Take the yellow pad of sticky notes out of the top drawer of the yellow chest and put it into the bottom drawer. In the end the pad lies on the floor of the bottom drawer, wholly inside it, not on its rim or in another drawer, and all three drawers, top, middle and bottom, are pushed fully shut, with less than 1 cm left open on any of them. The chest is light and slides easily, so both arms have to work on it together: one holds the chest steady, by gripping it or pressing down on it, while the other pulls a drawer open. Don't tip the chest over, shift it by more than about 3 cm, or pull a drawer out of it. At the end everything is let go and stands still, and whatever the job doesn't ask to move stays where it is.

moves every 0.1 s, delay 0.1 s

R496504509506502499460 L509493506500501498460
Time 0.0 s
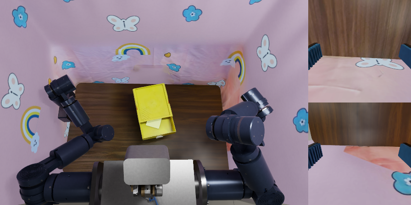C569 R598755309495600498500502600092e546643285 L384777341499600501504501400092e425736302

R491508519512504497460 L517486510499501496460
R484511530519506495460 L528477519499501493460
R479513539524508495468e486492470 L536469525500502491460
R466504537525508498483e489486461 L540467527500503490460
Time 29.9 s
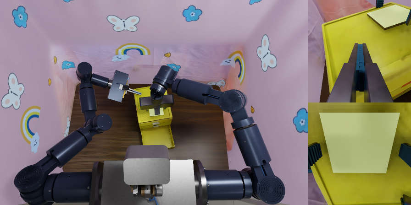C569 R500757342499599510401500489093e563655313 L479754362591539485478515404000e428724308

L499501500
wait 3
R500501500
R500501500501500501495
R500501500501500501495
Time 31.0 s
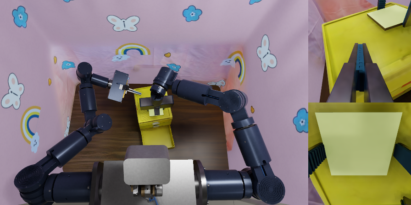C569 R500757341498599511401500489077e563655313 L479754362591539485478515404000e428724308

R500500500500500500489
R500501500500500500495
R500500500500500500495
R500500500500500500495
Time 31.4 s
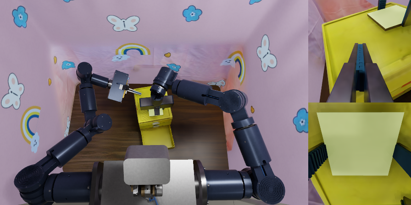C569 R500757341498599511401500489077e563655313 L479754362591539485478515404000e428724308

R500500500500500500505
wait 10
R500489500
R500478499
R502479489
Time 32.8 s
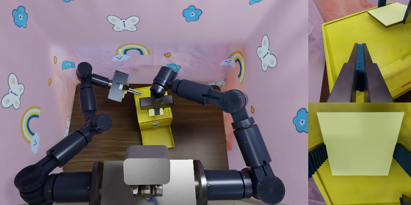C569 R500755341499599511401500488077e563653312 L479754362591539485478515404000e428724308

R504486479
R507492463
R509497451
R509498451
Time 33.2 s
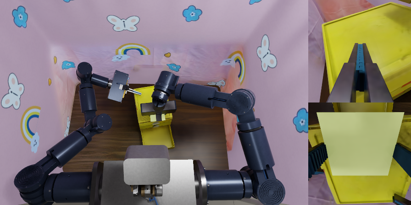C569 R503750329499599510401500489077e566645308 L479754362591539485478515404000e428724308

R510499452e501475477
R507511465e494485483
R505524475
R502540488
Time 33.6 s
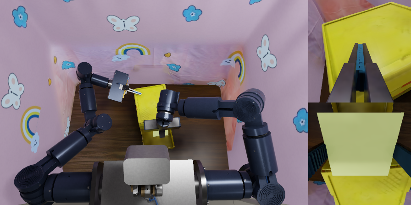C569 R506754310498599510401499489076e564640302 L479754362591539485478515404000e428724308

R500551498
R500557501
R500560501
R500558501
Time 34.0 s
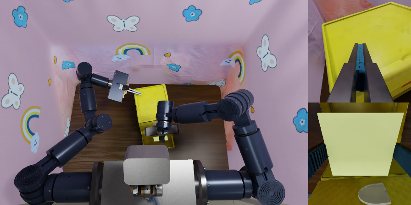C569 R506775310499599511401500489077e557648305 L479754362591539485478515404000e428724308

R500558502
R498550506e488543514
R498541510e495540515
R498536508
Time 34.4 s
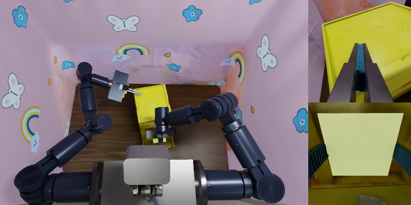C569 R506797312498599511401500489077e549664309 L479754362591539485478515404000e428724308

R499532503
R501524500
R501518499
R500509500e502512504
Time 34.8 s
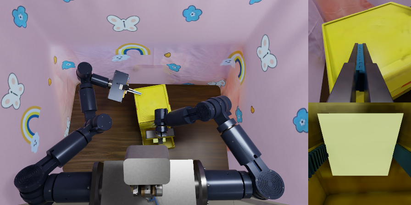C569 R506810314499599511401500489077e547675312 L479754362591539485478515404000e428724308

Re503506504
hold
hold
hold
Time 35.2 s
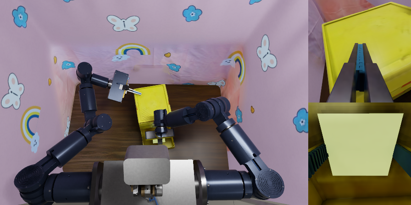C569 R505811314498599510401500488077e548678313 L479754362591539485478515404000e428724308

R500500500500500500514
R500500500500500500511
hold
hold
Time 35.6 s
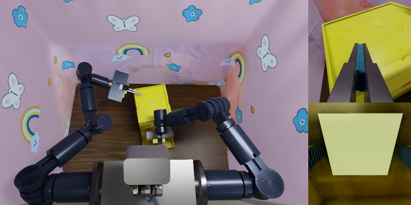C569 R505811314498599510401500488088e548677313 L479754362591539485478515404000e428724308

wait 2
R500488499
R500475498
R500463498
R501456498
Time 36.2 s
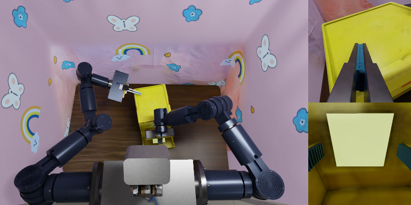C569 R505802313498599511401500488088e550671312 L479754362591539485478515404000e428724308

R501461489498500500473
R502469481497499499473e513482501
R503483466494498499490e508492502
R505493455492498500500
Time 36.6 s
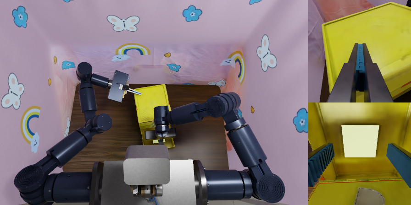C569 R506788304499600505401500487062e554661311 L479754362591539485478515404000e428724308

R505496452492498500500
R504497453492498499500
R503510463492498499500
R501523473492498500500e496529510
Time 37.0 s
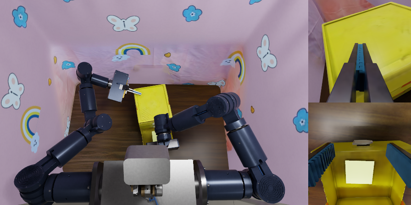C569 R509789285501600493401499484062e553664312 L479754362591539485478515404000e428724308

R499531488495498500500e496536511
R497535499497499499500
R496525513502500500500
R495514524506500501500
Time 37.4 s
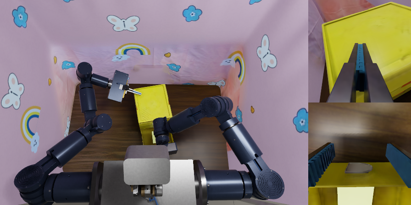C569 R509802284501599489401500483062e551674314 L479754362591539485478515404000e428724308

R494506535510500502500
R492501542513500503500
R492500545514500502500e494493494
R493500545514500502500e495497495
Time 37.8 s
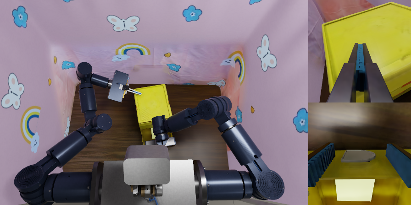C569 R505803299498600504401499483062e549673312 L479754362591539485478515404000e428724308

R493500543513499502500
R493499540512500502500
R495499530509500502500 L500502500
R496500522506499501500
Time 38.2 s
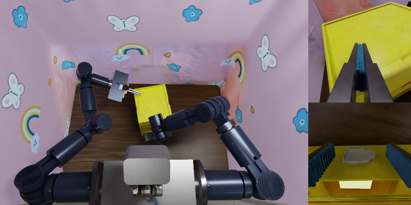C569 R502803317495597523402499483062e546672310 L479754362591539485478515404000e428724308

R497500514e506508507
R499500507e510509511
R501501504 L499501500
R500500501
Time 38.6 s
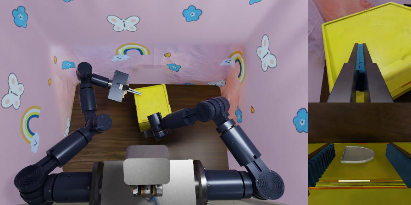C569 R501803322494596527402498482061e547673311 L479754362591539485478515404000e428724308

hold
hold
R501492492500500500531 L499490500
R503484484500500500531 L499479500
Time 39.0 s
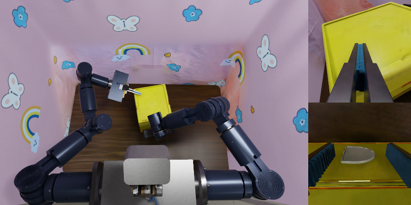C569 R501802321494596527402498482078e547671310 L479754362591540485478515404000e428723308

R503479481500500500514 L497473501500500500540
R503477479e503482495 L495471501500500500540
R502482484e504489499 L496477501500500500540e496499503
R501488488 L497485501500500500540e493505502
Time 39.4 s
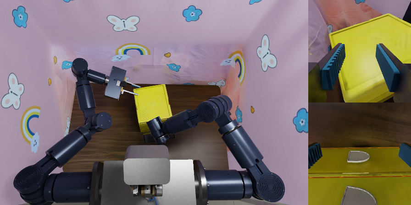C569 R502794313494596526402498482093e547665308 L477744363590540486478515404044e429719309

R501494495 L497494500500500500540
L499499500500500500520
hold
hold
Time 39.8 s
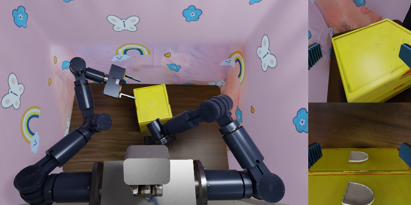C569 R503792311494596526402498482093e547663308 L477741363590540485478515404091e427720310

hold
hold
hold
hold
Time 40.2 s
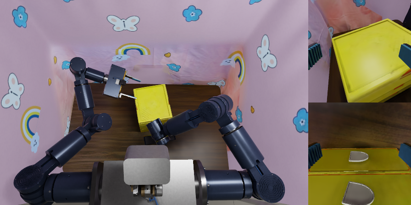C569 R503792311494596526402498482093e547663308 L477741363590540485478515404091e427720310

hold
hold
hold
hold
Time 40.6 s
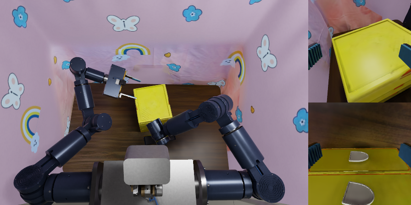C569 R503792311494596526402499482093e547663308 L477741363590540485478515404091e427720310

hold
hold
hold
hold
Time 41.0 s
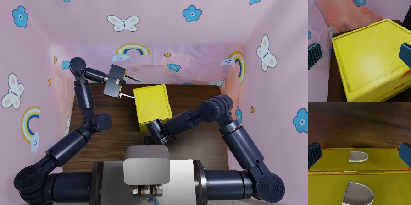C569 R503792311494596526402499482093e547663308 L477741363590540485478515404091e427720310

done
